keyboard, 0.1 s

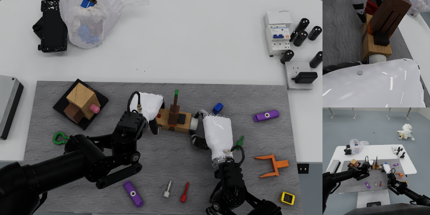R 97 925 303, -70 54 46, 26 -41 88, 37, tips -57 110 186, -62 171 204, -63 120 151, -83 124 141, -103 129 132. L 0 907 320, 49 87 -6, 14 -1 99, 50, tips 36 105 188, 38 189 198, 43 127 147, 64 131 139, 85 135 132. Camera 977, 0 93 36, 100 0 0

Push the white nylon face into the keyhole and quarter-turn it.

R> a1 x37 L> d1 s1 x49
